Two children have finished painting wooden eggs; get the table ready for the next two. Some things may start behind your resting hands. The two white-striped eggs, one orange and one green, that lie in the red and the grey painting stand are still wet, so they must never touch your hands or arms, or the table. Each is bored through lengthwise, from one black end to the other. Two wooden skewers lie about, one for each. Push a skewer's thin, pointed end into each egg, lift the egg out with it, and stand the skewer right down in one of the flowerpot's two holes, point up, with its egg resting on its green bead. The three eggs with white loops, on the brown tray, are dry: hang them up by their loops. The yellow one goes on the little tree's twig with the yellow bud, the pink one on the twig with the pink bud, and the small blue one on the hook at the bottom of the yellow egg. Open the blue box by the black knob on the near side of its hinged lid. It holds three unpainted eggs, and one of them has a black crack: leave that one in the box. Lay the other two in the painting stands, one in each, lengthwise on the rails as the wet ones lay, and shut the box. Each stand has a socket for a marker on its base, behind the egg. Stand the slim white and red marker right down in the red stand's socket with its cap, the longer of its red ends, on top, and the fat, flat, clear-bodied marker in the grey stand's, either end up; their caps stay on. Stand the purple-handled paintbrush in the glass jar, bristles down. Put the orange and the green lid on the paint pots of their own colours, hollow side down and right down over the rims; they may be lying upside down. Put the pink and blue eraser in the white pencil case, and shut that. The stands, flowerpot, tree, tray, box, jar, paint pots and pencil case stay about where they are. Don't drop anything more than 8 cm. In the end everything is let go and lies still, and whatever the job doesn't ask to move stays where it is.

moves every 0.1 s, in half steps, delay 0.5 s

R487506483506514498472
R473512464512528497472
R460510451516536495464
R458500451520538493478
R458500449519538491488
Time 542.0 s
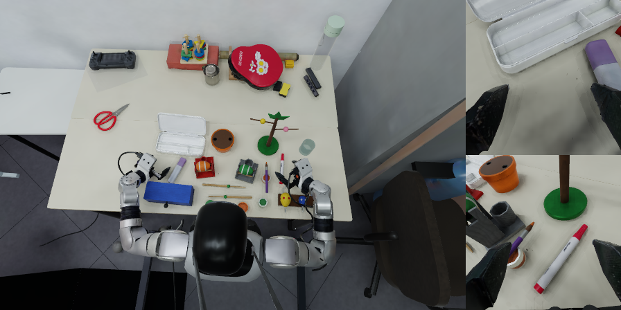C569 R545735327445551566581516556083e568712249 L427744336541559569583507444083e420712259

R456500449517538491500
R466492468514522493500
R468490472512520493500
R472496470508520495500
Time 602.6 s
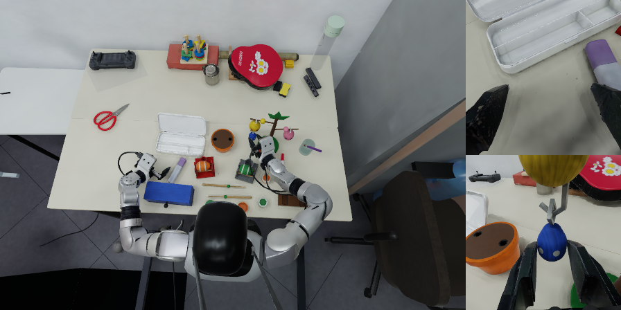C569 R515730358454523586589508545029e563692286 L427744336541559569583508444083e420712259

R502502500500500500522 L509480507496508496500
R502502500500500500522 L519462513491516493500
R509498485500500500519 L535440514487524491500
R516492471 L545426511489526489500
R514490469 L538442503489522489500
R508490465 L546444497489524489500
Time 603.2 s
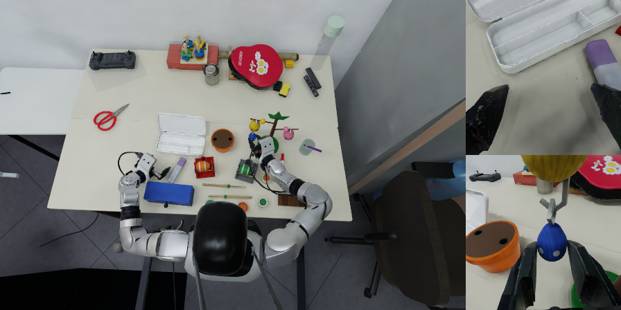C569 R515730358454523586589508545030e564692286 L427744336542560568582507444083e420712259

R509490463 L551440490487526489500
R514492467 L545444491489522491500
R492484478495490492496 L549444486491524489500
R475478488491482483500 L555442482489528489500
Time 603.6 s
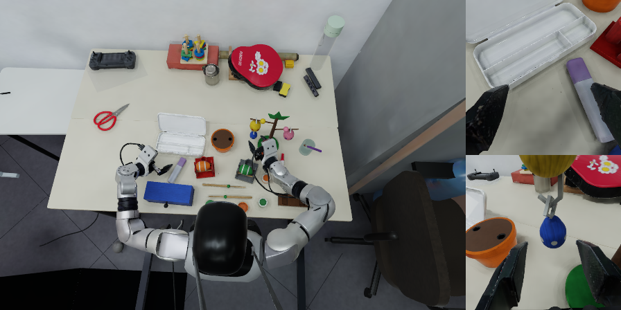C569 R518730356455524586589507544050e566691284 L433736337553563557574497433083e418707265

R473484492489480481500 L547446485493524490500
R469492486485482481494 L547448481491526489500
R465492485484482477494 L550444476489528487500
R469492486487484481500 L541448483493524488500e497460518
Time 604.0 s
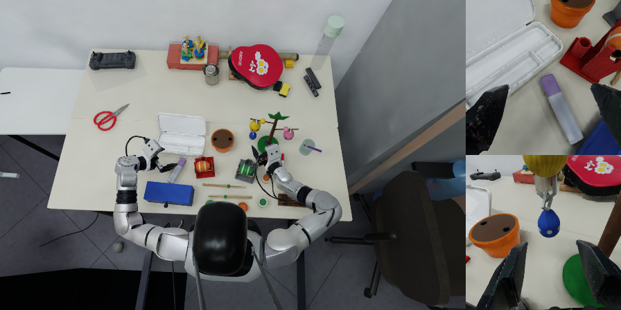C569 R520728350455524586589507545050e569688281 L441728335565563543564486424083e418703270

R465500481486484477494 L519472491496510494500e494466506
R456498477484482471494 L506486498
R444500470481480465491 L506488506
R443508464479482461493 L501484508508500499500
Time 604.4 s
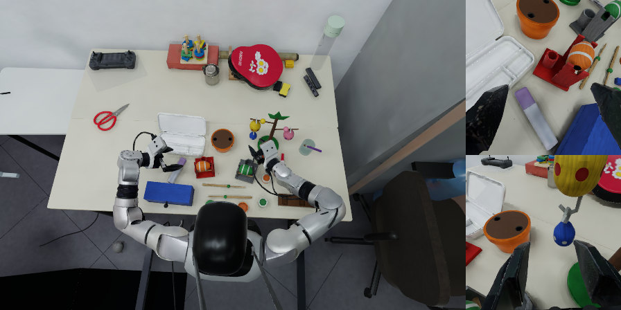C569 R515724349448533579583498555043e569681281 L450720331575561527550476417083e418699274

R447518460479484461493 L499484508508500499500
R449518460479486461500e458482533 L499484508508500499500
R455522457479486461500e454488533 L501486508506500500500e496480498
R457518459481486463500 L498490506e496480498
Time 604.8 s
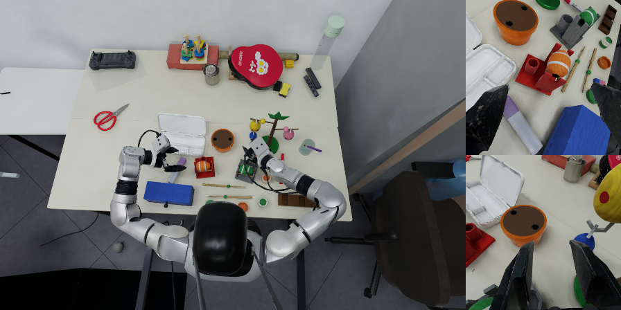C569 R508721346446546570575489565035e566675284 L453717328579559518543469415083e418695276

R465518462481488463500
R469522460479488463500 L502504500
R477526460479488463500
R485530459477488462500e440502524
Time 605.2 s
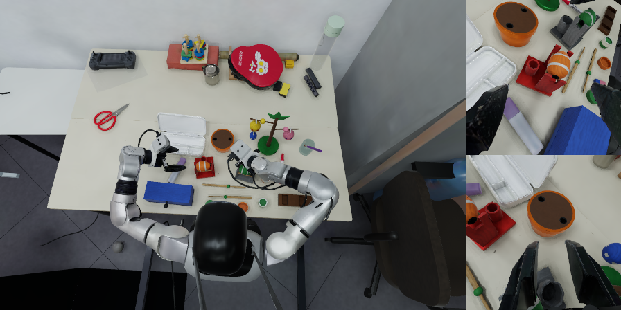C569 R498724338451565558563481575027e559669290 L454716329579559519542471414083e417694276

R493532460477490462500e446526524
R493524460477490464500
R495520462479488465500 Le496486496
R499518462477486466500 Le496484496
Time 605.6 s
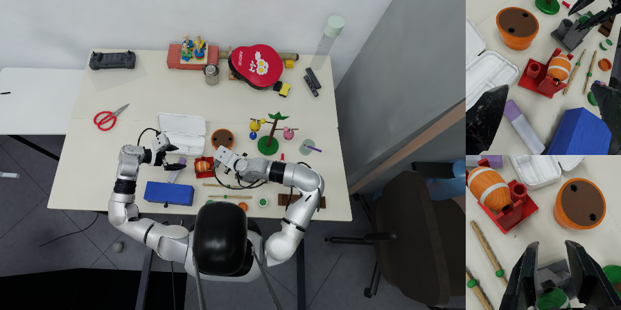C569 R490728329463582544548476584027e547667296 L454715329579558519542472414083e417692275

R507520459477486466500
R511522459477484466500 L504502498
R519524457477484464500
R523522458479484463500
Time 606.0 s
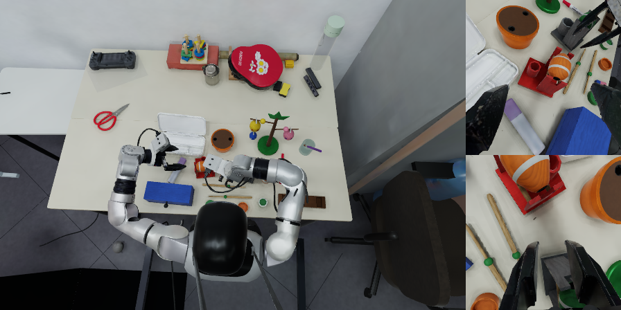C569 R489734322481593530535478591027e536670299 L453715329578559519543472414083e417692275

R529518460481486463500
R529514462482486467500
R524510472486488475500
R522504478493492480500
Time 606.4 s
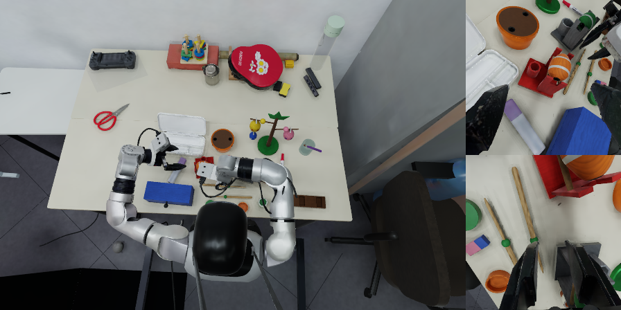C569 R490737314495598517522484596027e527671300 L454715329579559519542471414083e417690275

R519502481495494484500e481480491
R517500479493496486500e483476489
R514504477491496489500 Le498488498
R514506475491496491500 Le498488498
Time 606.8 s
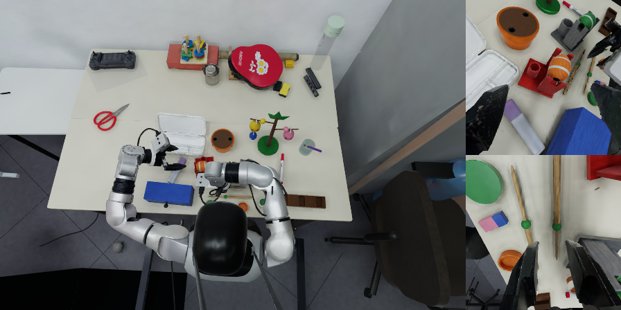C569 R493741306514599505509494599027e519671299 L454715329579559519543471414083e417690275

R513502479493496490500
R513500481493496490500
R513500485495498490500e485486491
R511500491497500492500e489484493
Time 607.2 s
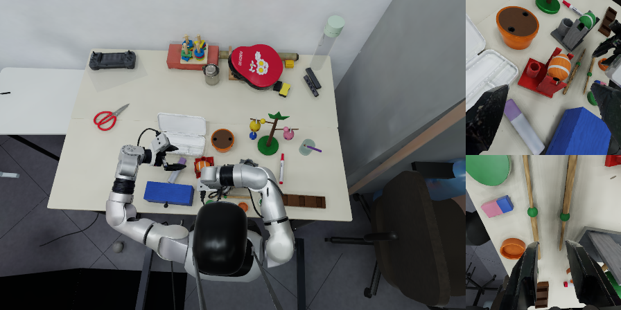C569 R496740303521598503504496600027e516669298 L454715329578559519543472414083e416690275

R508502493
R506504494
R504502496
R504500498
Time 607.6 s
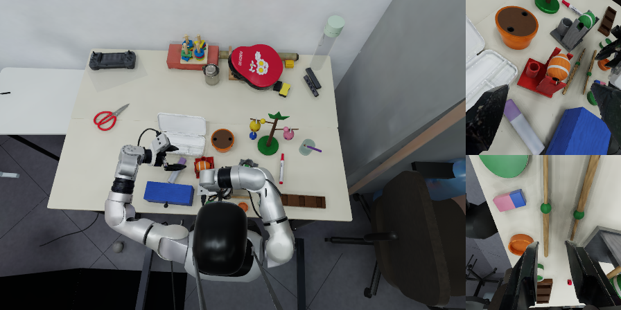C569 R497740300525597501501499600027e515669297 L454715329579559519542471414083e416689275

R504500498
hold
hold
hold
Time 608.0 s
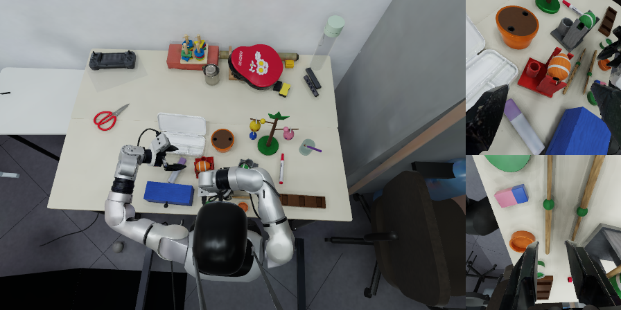C569 R498741300527596501501499600027e513668296 L454715329579559519542471414083e416689275

hold
R504518502500500500491
R508536501500500500491
R510550501500500500495
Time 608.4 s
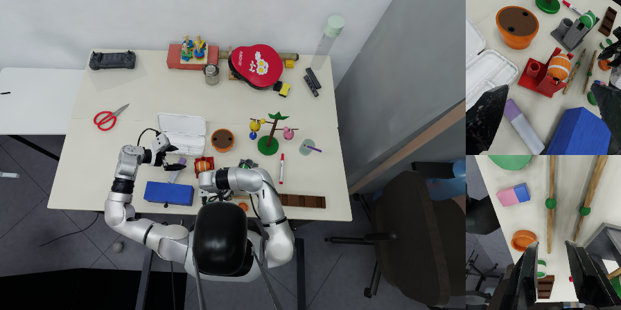C569 R498741299527596500501500600027e513668296 L454715329579559519542471414083e416689275

R512552503
R508542505
R506532506
R502520506
R502514504
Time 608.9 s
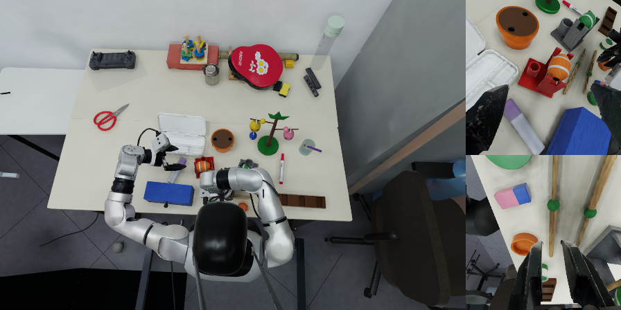C569 R499744299527596498502501600019e514670297 L454715329579559519542471414083e416689275

R502508504502498500481
R500504502500498500481
R500504500500498500493
R500504502500498500494
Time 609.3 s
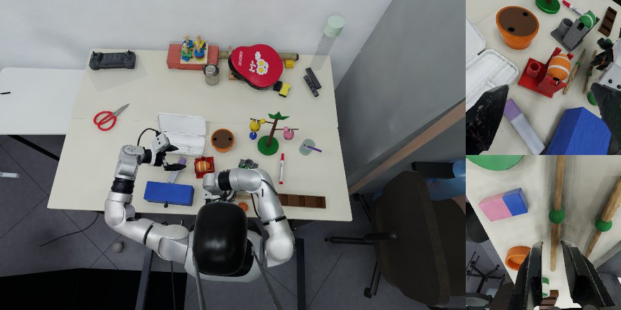C569 R500751299527596499502501600019e514675298 L454715329579559519542471414083e416689275

R500502500500500500494
R500502500500500500494
R500486500
R500468500
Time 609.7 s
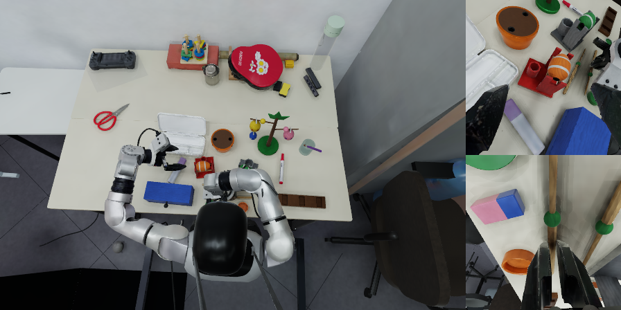C569 R501752299528596499502500600007e514675298 L454715329579559519542471414083e416689275

R500452496
R499448490
R499466490
R499484492
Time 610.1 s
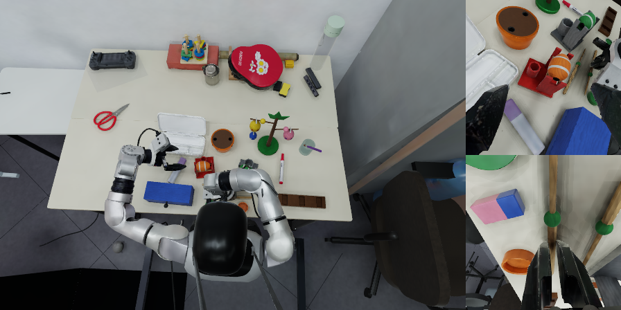C569 R501752299528596499502500600007e514675298 L454715329579559519542471414083e416689275

R499496492
R500496496
R500496496
R500496496
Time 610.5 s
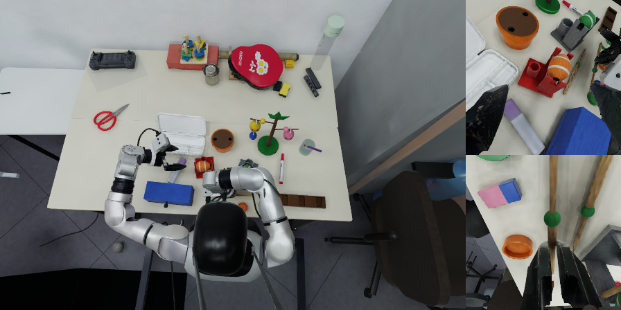C569 R501745300528596501502498600007e515670297 L454715329579559519542471414083e416689275

hold
hold
hold
hold
R528492504498502500494
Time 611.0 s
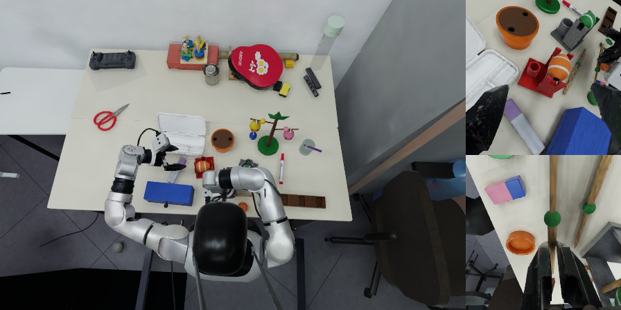C569 R501744300528596500502499600007e515669297 L454715329579559519542471414083e416689275

R557484508496504498494
R565482507494504496494
R569488507496502494494
R573488511495504492494
R565492511498504494494e542478497
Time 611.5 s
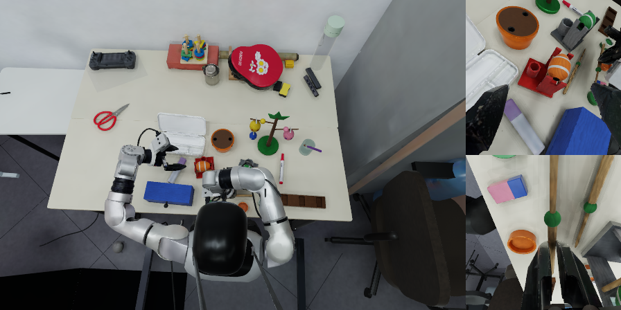C569 R501743299528596499502500600007e516669297 L454715329579559519542471414083e416689275

R567494507497502492494e540476493
R575494507498504494494
R565496505498504496494
R565494505498504496494
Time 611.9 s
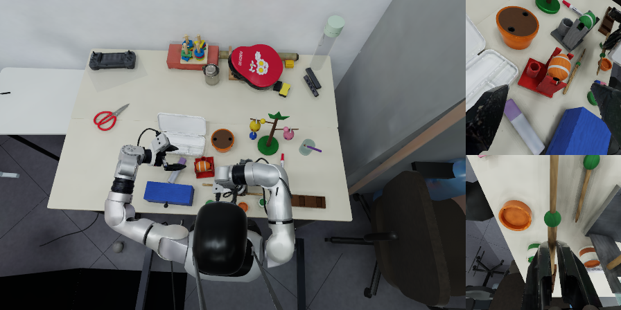C569 R512740301528596495507503600007e526666299 L454715329579559519542471414083e416689275

R570494501498506494494
R568492503500508496494
R569490509502510496494
R569490515504512498494e542480475
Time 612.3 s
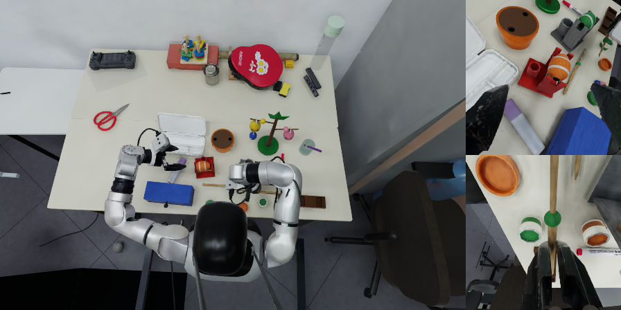C569 R524738302531595491512505599007e535663298 L454715329579559519542471414083e416689275

R559492516504510498494
R546494521504508500494
R536494527506508502494
R531492534510510501494
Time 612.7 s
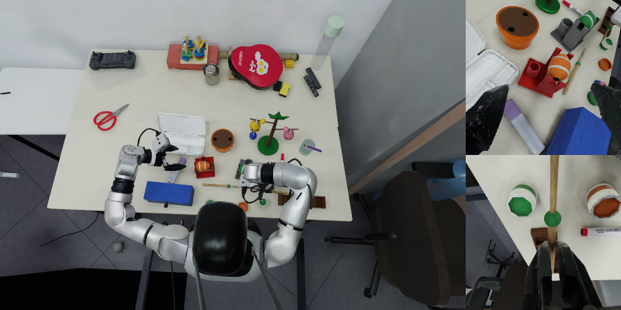C569 R536736302532594488518507598007e544660295 L454715329579559519542471414083e416689275

R526492532510508501494
R522494526508506501494
R516496521506504500494
R503498516
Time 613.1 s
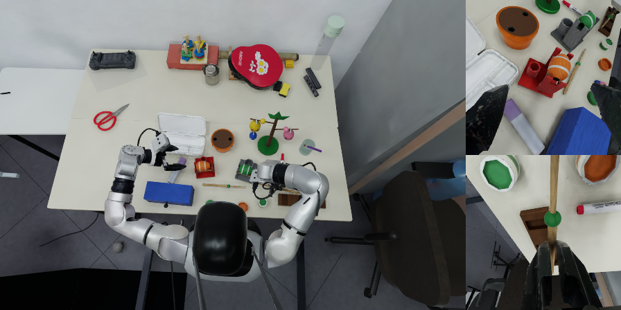C569 R545734304530594487526505596007e550658291 L454715329579559519542471414083e416689275

R493498515
R489500511
R485500509
R486502507
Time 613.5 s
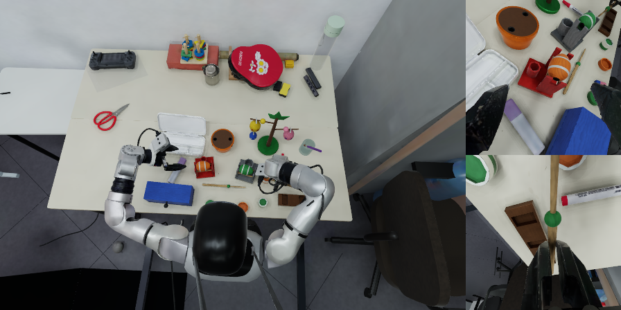C569 R549733308527596490532501595007e552657289 L454715329579559519542471414083e416689275

R492502507
R498502504
hold
hold
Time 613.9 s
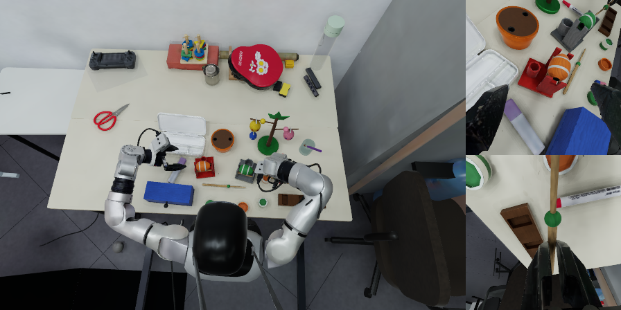C569 R547733310528596491531500595007e551657290 L454715329579559519542471414083e416689275

hold
hold
hold
hold
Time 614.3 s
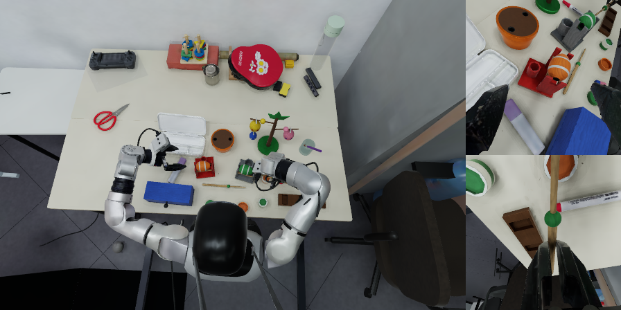C569 R546733310528596490532500595007e550658291 L454715329579559519542471414083e416689275

hold
R496500502
R492502507500498496494
R486502507
R484500507
R490498503
R490498503
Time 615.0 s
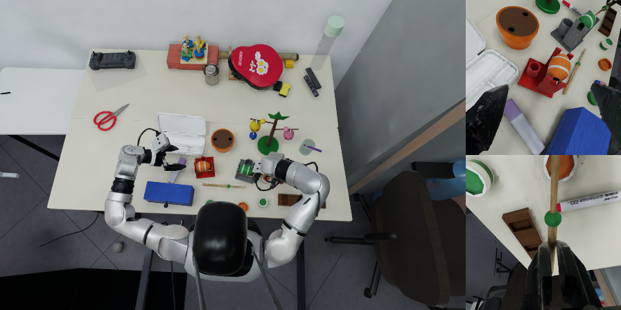C569 R546733311528595491532500595007e549658291 L454715329579559519542471414083e416689275

R486500503
R488500503
R494500500
hold
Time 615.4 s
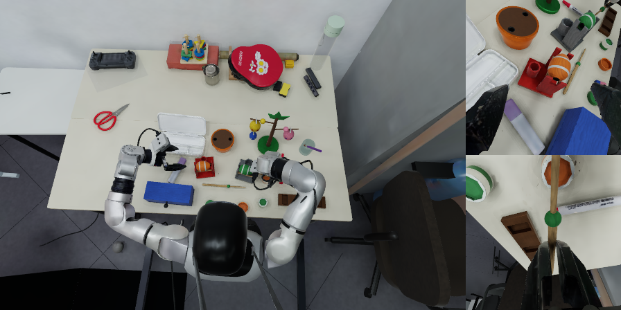C569 R544733312530595491530499595007e547658293 L454715329579559519542471414083e416689275

hold
R484498505
R469498510
R459498513
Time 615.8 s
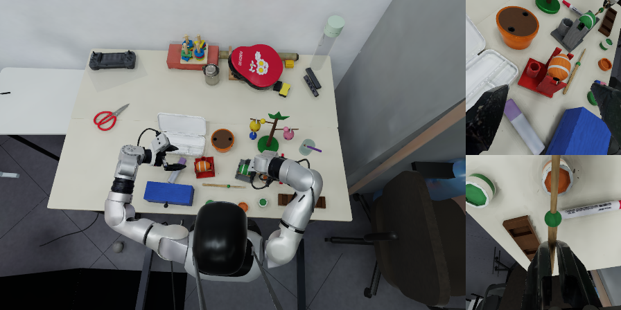C569 R542733312530595491530499595007e545659294 L454715329579559519542471414083e416689275

R457498511
R457496513498502502494
R457498513
R473498510
R488484507
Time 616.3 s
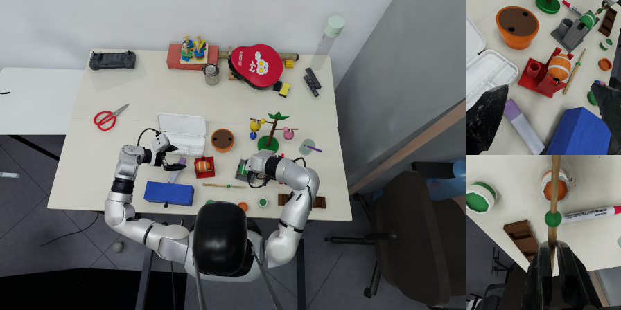C569 R539733314531595492530499595007e543659295 L454715329579559519542471414083e416689275

R498474502
R502468504505498514494
R506470502510498525494
R502472500513496535494
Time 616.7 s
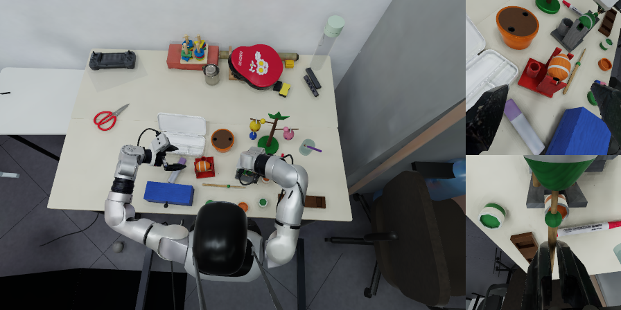C569 R530733316530595490530500595007e537660296 L454715329579559519542471414083e416689275

R494472500513494537494
R490482499508494525494
R492492501505494512494
R492496503502494504494
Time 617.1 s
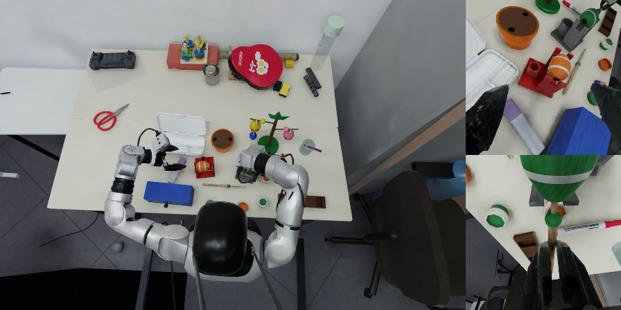C569 R531729316525596490532501595007e538658295 L454715329579559519542471414083e416689275

R494496502
R496496504
R496496504
R498496504
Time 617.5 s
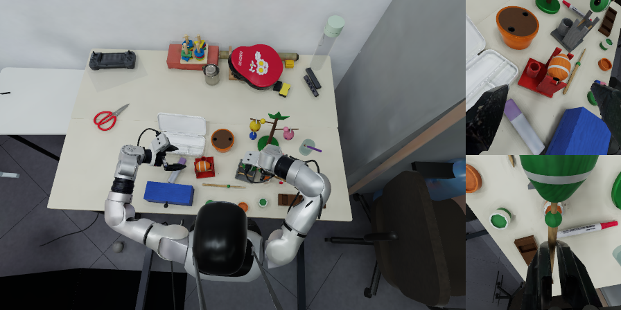C569 R531726315508600496532501595007e549655290 L454715329579559519542471414083e416689275

hold
hold
hold
hold
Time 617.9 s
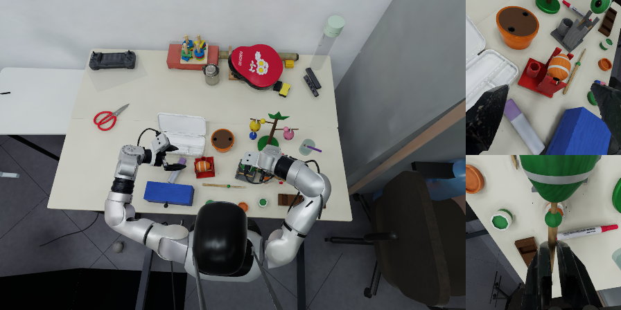C569 R531726315507600496531501595007e549655289 L454715329579559519542471414083e416689275

R487496515509506511494
R474492532516510525494
R465492543521514535494
R461492545523514538494
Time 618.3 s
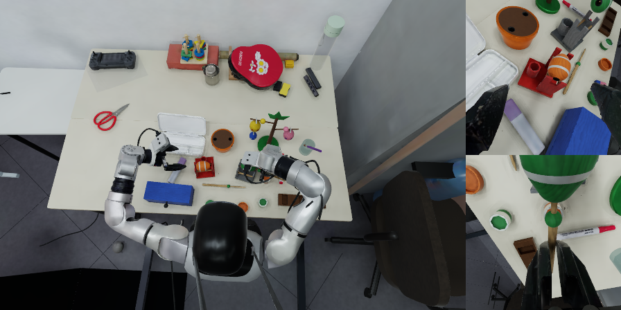C569 R531726316507600497530501595007e550655289 L454715329579559519542471414083e416689275

R459490547523516538494
R461488545523516538494
R459486545523516538494
R457484545523516538494
R455484547523516538494
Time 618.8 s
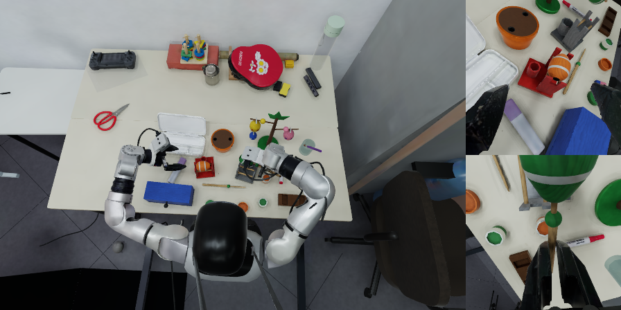C569 R526725322491599509536495593007e553657288 L454715329579559519542472414083e416689275

R455482547525516538494
R455480547525518538494
R453478547525518538494
R451478544525520538494e514540505
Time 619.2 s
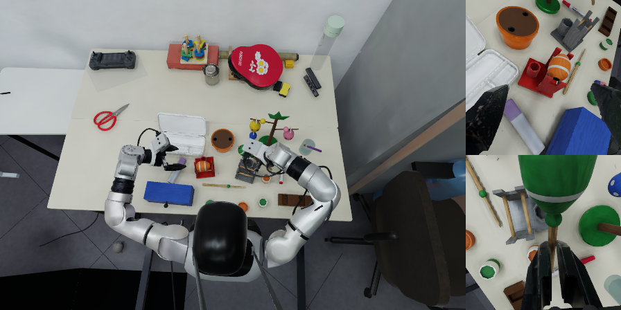C569 R521724329474594522545492589007e557659287 L454715329579559519542472414083e416689275

R453476546527522538494e512542505
R449468546529522538494
R449464546529522536494
R449468542527522534494
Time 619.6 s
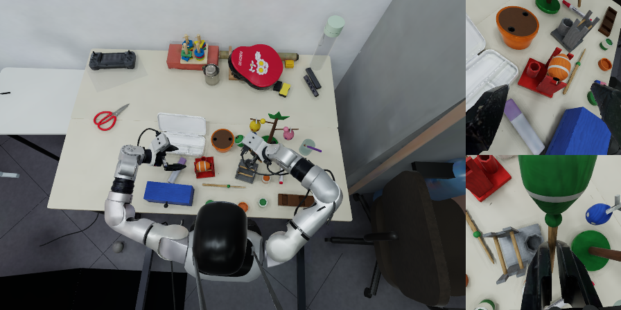C569 R514722338459583538556490582007e560664287 L454715329579559519542472414083e416689275

R453470542527524534494
R455470541527526534494
R457470539527526534494e483556517
R470472526520518523494e489542511
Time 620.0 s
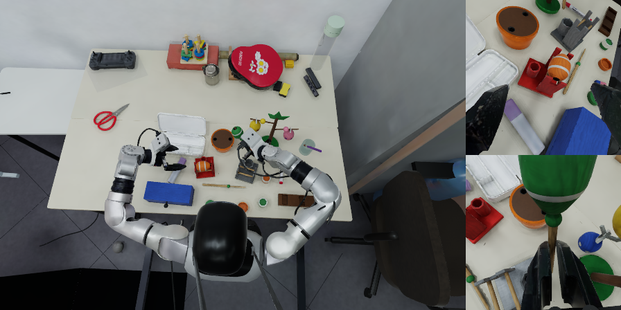C569 R507721346451567555568491573007e562671288 L454715329579559519542472414083e416689275

R478468528520518521494
R480466528519518519494
R476478524518516521494
R487478517513512513494
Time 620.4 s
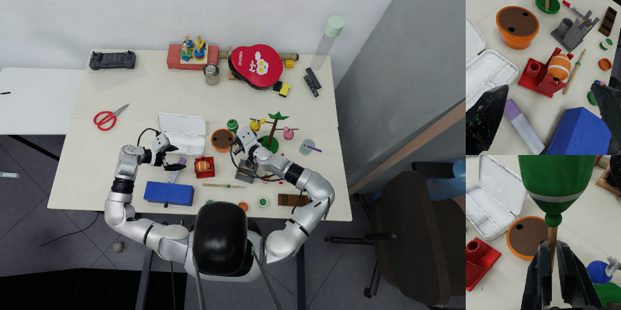C569 R497719353449548572580496560007e559678291 L454715329579559519542472414083e416689275

R495490510509506507494
R496498504504502504494
R496504500
R496508498
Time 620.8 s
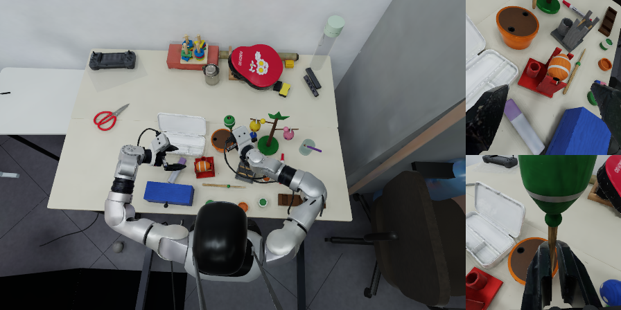C569 R494716357452537580585498552007e557684293 L454715329579559519542472414083e416689275

R496512498
R496512500
R496504498
R496498498
